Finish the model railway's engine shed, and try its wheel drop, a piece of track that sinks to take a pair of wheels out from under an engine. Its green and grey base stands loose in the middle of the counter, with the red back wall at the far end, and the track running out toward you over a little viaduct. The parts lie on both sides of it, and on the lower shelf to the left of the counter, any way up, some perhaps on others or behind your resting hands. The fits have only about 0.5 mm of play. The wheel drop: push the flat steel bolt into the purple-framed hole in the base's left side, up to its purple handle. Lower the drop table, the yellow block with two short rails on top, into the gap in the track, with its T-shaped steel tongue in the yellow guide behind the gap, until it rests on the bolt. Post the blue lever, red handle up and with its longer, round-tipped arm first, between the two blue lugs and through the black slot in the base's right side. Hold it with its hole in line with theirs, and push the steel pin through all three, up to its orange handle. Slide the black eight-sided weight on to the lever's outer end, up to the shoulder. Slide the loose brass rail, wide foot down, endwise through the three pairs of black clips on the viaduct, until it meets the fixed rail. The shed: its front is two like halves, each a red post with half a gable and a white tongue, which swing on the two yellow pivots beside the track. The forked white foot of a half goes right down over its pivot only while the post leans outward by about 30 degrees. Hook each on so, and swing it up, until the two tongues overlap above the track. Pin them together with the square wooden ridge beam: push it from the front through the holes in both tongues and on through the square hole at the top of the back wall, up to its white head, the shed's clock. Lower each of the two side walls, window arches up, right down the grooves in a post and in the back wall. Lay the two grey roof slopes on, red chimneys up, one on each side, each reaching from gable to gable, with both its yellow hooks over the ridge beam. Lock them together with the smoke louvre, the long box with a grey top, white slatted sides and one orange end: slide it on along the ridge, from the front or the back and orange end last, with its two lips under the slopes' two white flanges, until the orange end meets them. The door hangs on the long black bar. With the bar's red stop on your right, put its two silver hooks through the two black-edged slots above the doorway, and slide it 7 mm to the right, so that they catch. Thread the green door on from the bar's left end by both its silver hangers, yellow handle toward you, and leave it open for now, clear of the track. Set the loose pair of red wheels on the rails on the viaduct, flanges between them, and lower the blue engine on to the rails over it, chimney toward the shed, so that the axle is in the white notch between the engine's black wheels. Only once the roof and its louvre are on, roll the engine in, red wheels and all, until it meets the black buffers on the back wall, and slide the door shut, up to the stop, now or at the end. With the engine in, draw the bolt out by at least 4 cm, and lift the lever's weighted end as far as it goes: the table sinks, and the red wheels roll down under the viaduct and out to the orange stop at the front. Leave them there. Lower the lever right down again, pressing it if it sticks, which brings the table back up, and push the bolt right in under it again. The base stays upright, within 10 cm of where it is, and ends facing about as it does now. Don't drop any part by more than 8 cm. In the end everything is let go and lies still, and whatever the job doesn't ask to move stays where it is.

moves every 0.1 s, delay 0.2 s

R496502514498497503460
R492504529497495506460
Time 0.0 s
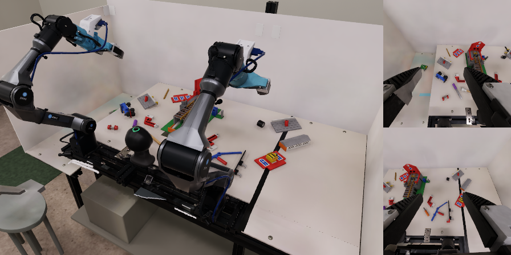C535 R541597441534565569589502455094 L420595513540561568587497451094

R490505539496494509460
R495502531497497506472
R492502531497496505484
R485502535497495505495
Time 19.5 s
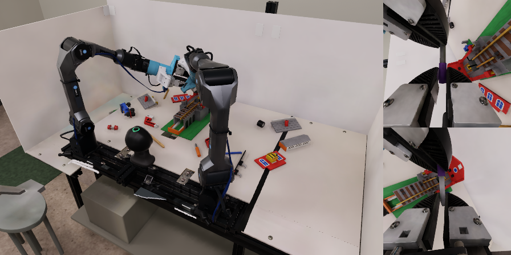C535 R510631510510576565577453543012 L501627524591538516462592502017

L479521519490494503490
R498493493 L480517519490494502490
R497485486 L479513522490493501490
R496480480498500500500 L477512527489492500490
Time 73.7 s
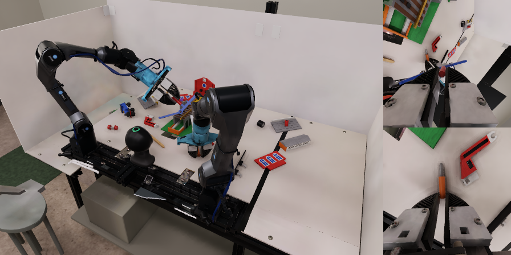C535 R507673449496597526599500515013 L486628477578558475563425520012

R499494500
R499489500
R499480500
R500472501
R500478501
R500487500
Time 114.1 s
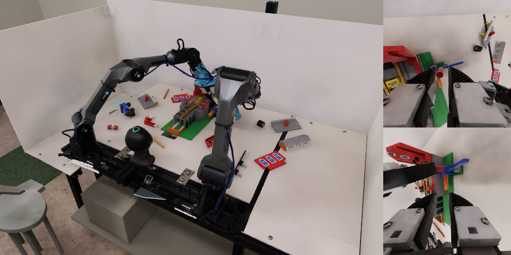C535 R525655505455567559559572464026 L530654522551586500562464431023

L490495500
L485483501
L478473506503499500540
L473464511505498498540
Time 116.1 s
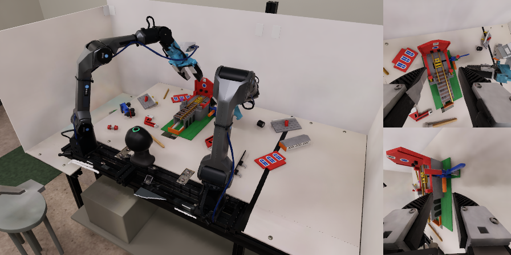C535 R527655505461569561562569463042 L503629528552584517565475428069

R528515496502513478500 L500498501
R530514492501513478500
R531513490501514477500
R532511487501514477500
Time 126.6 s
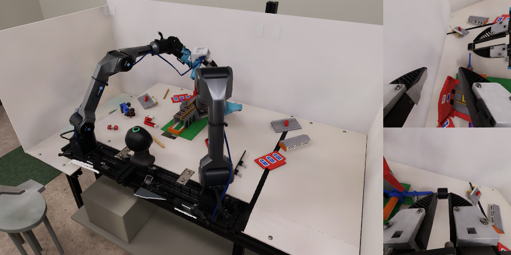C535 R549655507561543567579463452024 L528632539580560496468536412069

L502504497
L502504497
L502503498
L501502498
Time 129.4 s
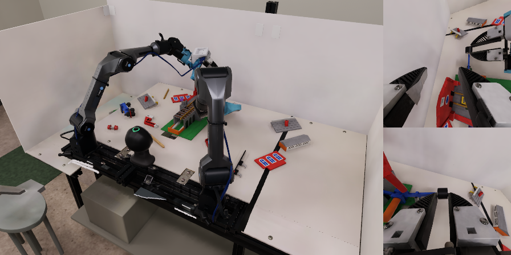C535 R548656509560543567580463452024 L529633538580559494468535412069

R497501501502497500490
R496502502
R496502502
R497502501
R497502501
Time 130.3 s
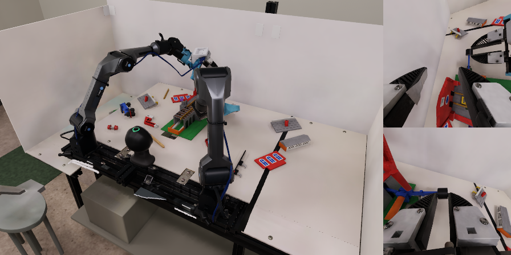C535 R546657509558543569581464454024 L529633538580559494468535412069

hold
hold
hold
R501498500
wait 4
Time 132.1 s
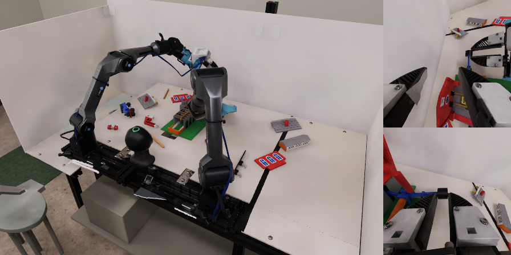C535 R545658510563540567578464449024 L529633538580559494468535412069

R476510514498494502490
R477509513498493503490
R477509513498492503490
R478510512498491503490
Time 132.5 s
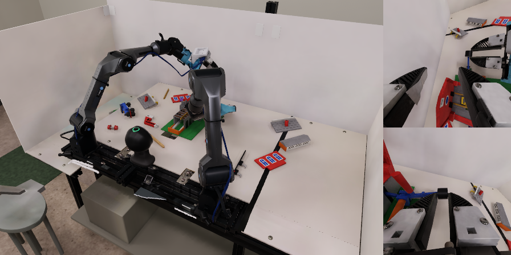C535 R545658511566538565575462446024 L529633538580559494468535412069

R478510512498491503490
R478510512498492503490
R478510512497492503490
R478509512497491503490
R478509512497491503490
R477510512497491503490
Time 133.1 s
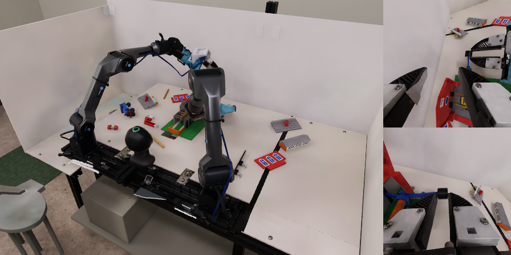C535 R545658511566537565575462445024 L529633538580559494468535412069

R478510512497491503490
R478509512497491503490
R478510512497491504490
R477510512497491503490
R500500500500500500490
hold
R497501502
R497501502
R498501502
R500501501499497501490
R500501501499496501490
R499501501499496502490
R498501502499495502490
R498501502499495502490
R498501501498495502490
R498501501498495502490
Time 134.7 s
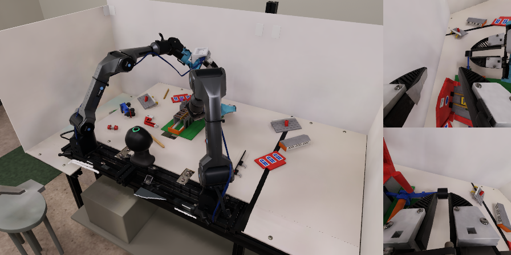C535 R545658511564538566576463447024 L529633538580559494468535412069

R498501501498495501490
R499500501499495501490
R498500501499495501490
R498500501499496502490
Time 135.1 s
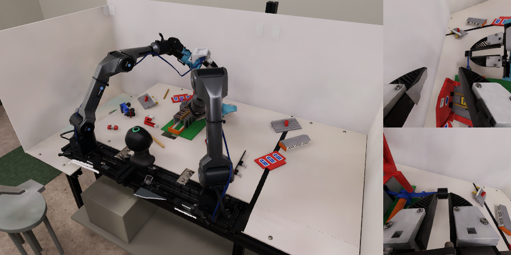C535 R545658511561540568579464450024 L529633538580559494468535412069

R497501501499497502490
R496501501
R496501501500499501490
R497502501501500502490
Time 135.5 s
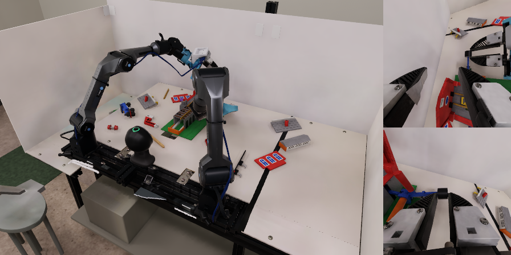C535 R545658511559541570580464452024 L529633538580559494468535412069

R498501502
R498501502500498502490
R498501502499497501490
R497501502499496501490
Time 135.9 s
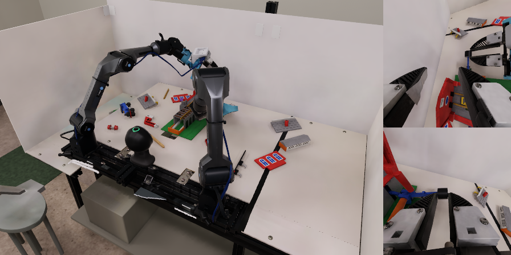C535 R545658511559541570581466452024 L529633538580559494468535412069

R496501503499496501490
R496501502498496500490
R495501502
R494502503499499499490
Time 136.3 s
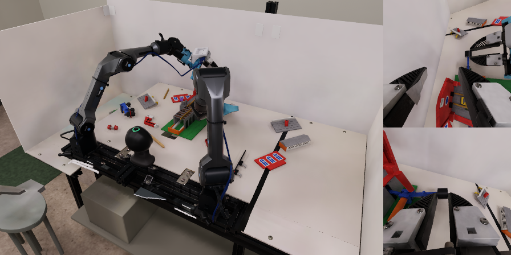C535 R545658511557542571582466454024 L529633538580559494468535412069

R494502503
R493502503499500498490
R493502503499501498490
R494502502499502498490
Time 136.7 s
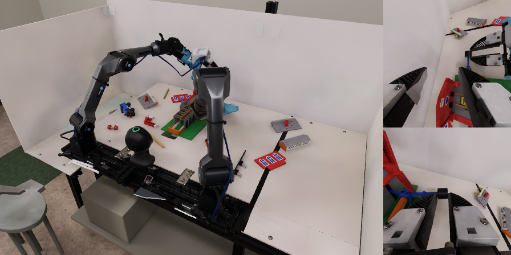C535 R545658511557542571582466454024 L529633538580559494468535412069

R499501500499502497490
R499500499499501497490
R502500498
R503499498499500498490
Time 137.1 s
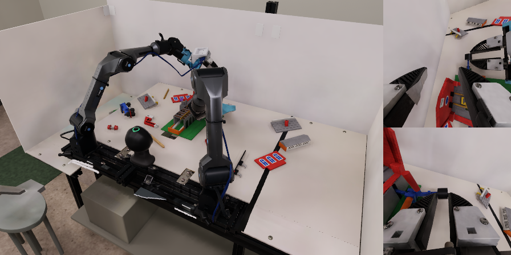C535 R542658512557542570582464454024 L529633538580559494468535412069

R503499499499499499490
R502500499
R500501499499499500490
R498501500
R498501500500500501490
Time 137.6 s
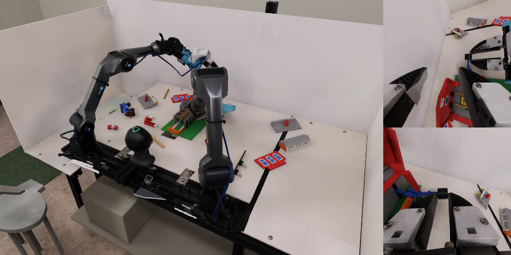C535 R542658513557541571582464455024 L529633538580559494468535412069

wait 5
R499502500
R499502501501500499490
R499502501
R499502501502501500490
R499502501
R498501502502501500490
R500501501
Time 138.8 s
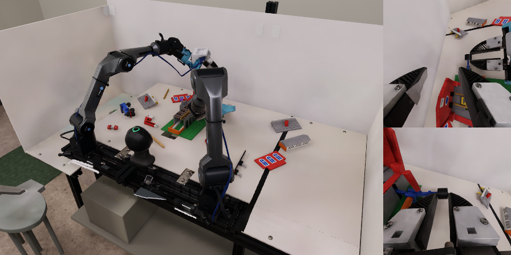C535 R542659513557541571582465454024 L529633538580559494468535412069

R501500501500500500490
R502500501500499500490
R502500501499498500490
R501500501
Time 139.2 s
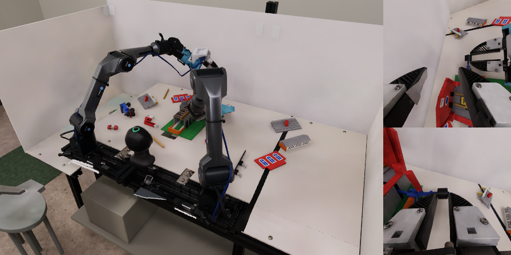C535 R542659513557541571582466454024 L529633538580559494468535412069

R499500501499497500490
R498500501499498499490
R497501502
R496501502499500499490
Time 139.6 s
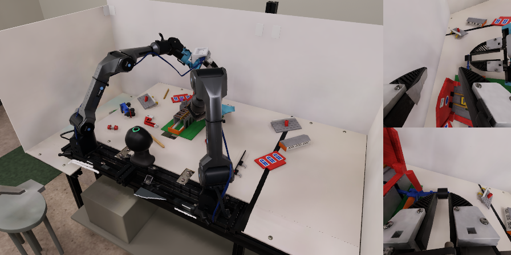C535 R542659513557541571582466454024 L529633538580559494468535412069

R498501501499501498490
R497501501499502497490
R497501501499502497490
R496501502
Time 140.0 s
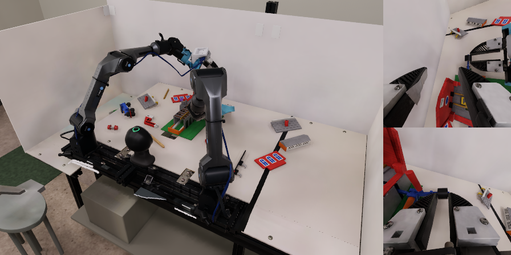C535 R542659513558540571582465454024 L529633538580559494468535412069

R496502502
R497502502498498499490
R498502502498497499490
R497502503498497500490
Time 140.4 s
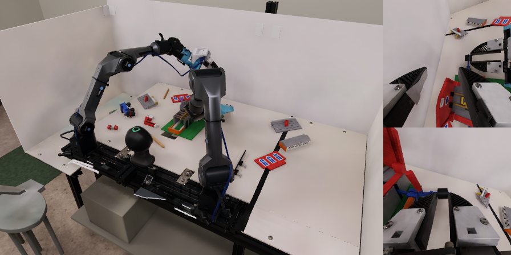C535 R541659513560539570580464452024 L529633538580559494468535412069

R497502503498496500490
R496502503498496501490
R494503504499496501490
R494503504499498501490
R494503503500499501490
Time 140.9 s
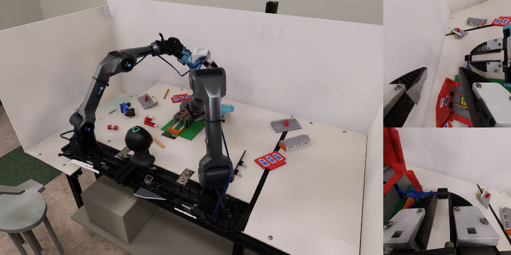C535 R541659513559540570580463453024 L529633538580559494468535412069

R494503504
R494503504
R494503503
R494503503
R494503504
R494503504
R494503504
R494503503
R494503503
R494503504
R494503504
R495503503
R495503503
R496502503
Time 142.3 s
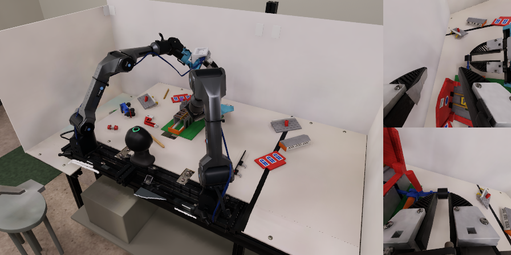C535 R541659513559539570580463453024 L529633538580559494468535412069

R497502502
R498502502
R498502502
R499502501500498502490
R499502501
R500502501
R500501500
hold
R501501499
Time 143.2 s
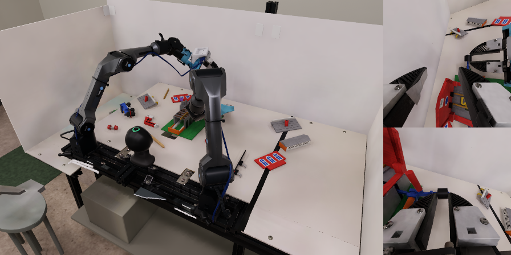C535 R541659514558539571581464454024 L529633538580559494468535412069

R500501500500499502490
R499501500501500502490
R498502500
R498502501501501503490
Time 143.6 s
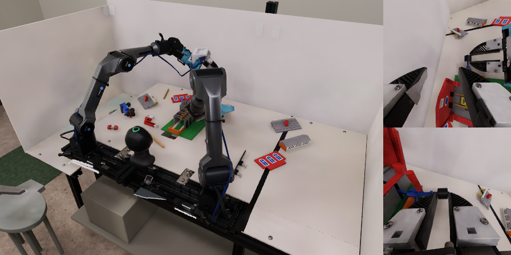C535 R541659514558540571581464454024 L529633538580559494468535412069

R499501501501500503490
R499501501501499503490
R499501501500498503490
R499501501500497502490
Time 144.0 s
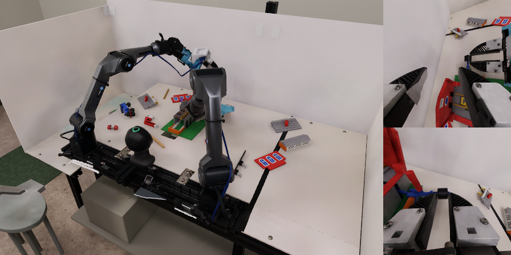C535 R541659514558540571582465454024 L529633538580559494468535412069

R500500501
R499499501499498500490
R498500501
R497501500499499499490
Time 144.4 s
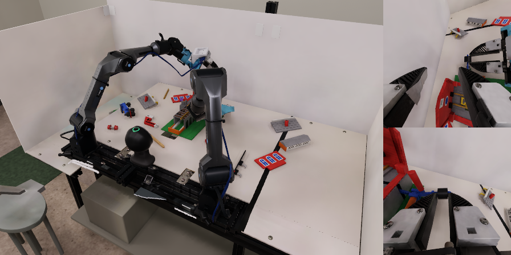C535 R541660514556540572583467455024 L529633538580559494468535412069

R497501500499500499490
R497501500499501498490
R496501501
R496501501499502498490
R496501500
R497501500499501498490
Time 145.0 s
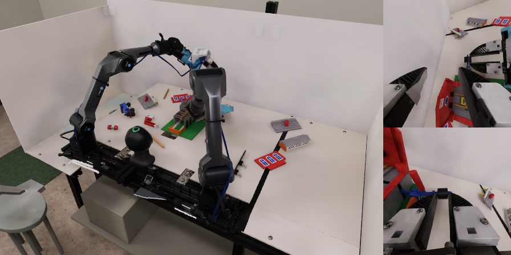C535 R540660514557540572582466454024 L529633538580559494468535412069

R502499498499500498490
R503499497
R503499498499499499490
R502499498498498500490
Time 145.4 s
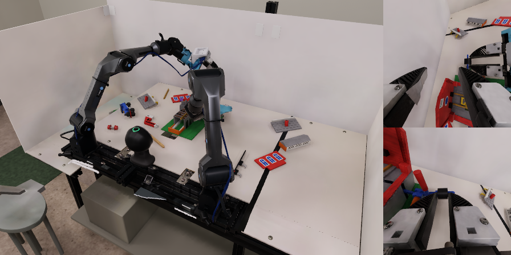C535 R539660515557540572582465455024 L529633538580559494468535412069

R501499498
R499500499499498500490
R499500499500500500490
R499501499501501500490
hold
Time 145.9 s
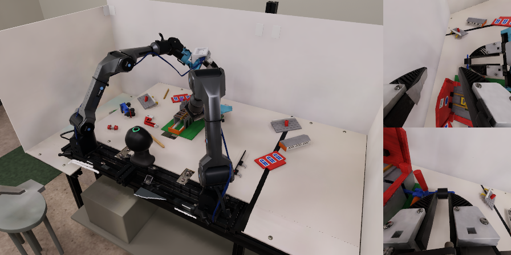C535 R539660515556541572582465455024 L529633538580559494468535412069

hold
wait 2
R500500500
R501500501
hold
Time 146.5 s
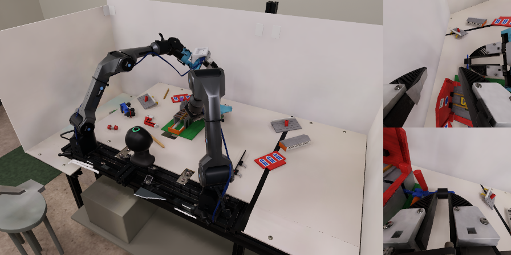C535 R539660515557540572582465455024 L529633538580559494468535412069

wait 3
R500500501500499500514 L489494509497493503460
R501500501500499500513 L478488517494486505460
R493496492500499500511 L470484522491481506468
R489492481 L466482524491478506487
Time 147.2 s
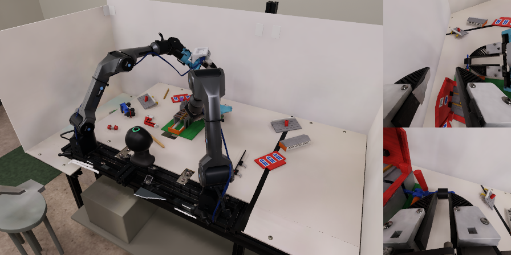C535 R539660515557540572582465455025 L529634539580560494469533411056

R484483473500501502534 L466487520490478506500
R481475470500500503534 L467493517490478507500
R491480476500501502520 L477498511493485505500
R494481488503497507500 L478499509493485505500
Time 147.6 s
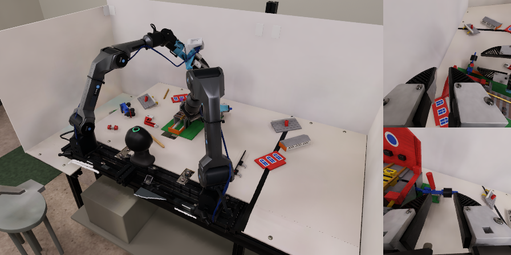C535 R533657512553540575584466458058 L518627548576565508492522403025

R495482496505493511500 L475499511493483505500
R492478503506489514500 L471500512491479505500
R490475509508488515500 L470501513491477505500
R485472511507487514500 L470503514492477504500
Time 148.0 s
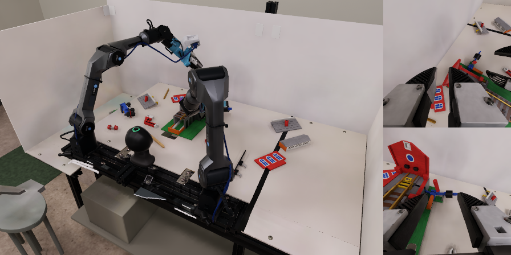C535 R528649510545541580589475463069 L511626551570570516509513401025

R482470511507487515500 L471506513492477504500
R488477507505491511500 L479505509495484503500
R487474505504492510500 L481505509496485502500
R484471503503492511500 L481506509496484502500
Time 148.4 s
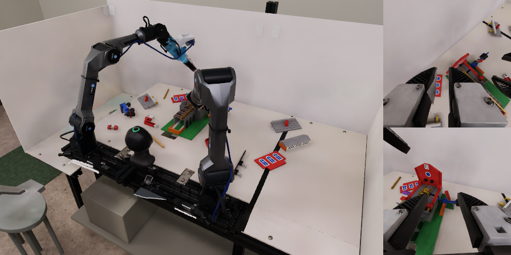C535 R521640515525539589597492477069 L502627555561575525533505406025

R485471502503492510500 L482505509496485502500
R493480500503496507500 L480507511496482502500
R501491498501499504500 L477510511495480503500
R505497498 L473515512494478503500
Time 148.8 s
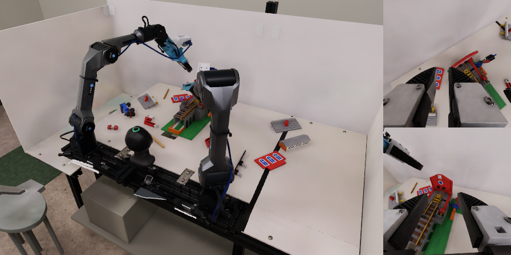C535 R515633517512538592599501486069 L497630557555579529547500412025

R506498498 L472518512494477503500
R506496498501503501500 L471521511494476504500
R506496498501503501500 L470523511494476504500
R506497498 L469524511495476504500
